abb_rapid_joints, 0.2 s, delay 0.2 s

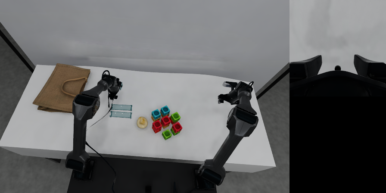R joints -29 129 -97 7 54 -25, 442 -483 133, 17 -1 -99, 5 100 0, 69. L joints -10 133 -93 2 41 -92, 487 218 83, 24 -2 -97, -96 15 -24, 67. Camera -121 2 1101, 50 2 -86, 7 -100 2
T_ROB_R: MoveAbsJ [-29.0,128.8,-96.9,6.7,53.5,-25.2], vmax, fine, tool0;
T_ROB_R: g_MoveTo 69.3;
T_ROB_L: MoveAbsJ [-10.3,133.2,-93.1,2.2,41.2,-92.5], vmax, fine, tool0;
T_ROB_L: g_MoveTo 66.6;

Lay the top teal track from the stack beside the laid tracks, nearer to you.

T_ROB_R: g_MoveTo 70.1;
T_ROB_L: MoveAbsJ [-5.3,141.6,-111.0,-2.2,47.6,-81.0], vmax, fine, tool0;
T_ROB_L: g_MoveTo 67.7;
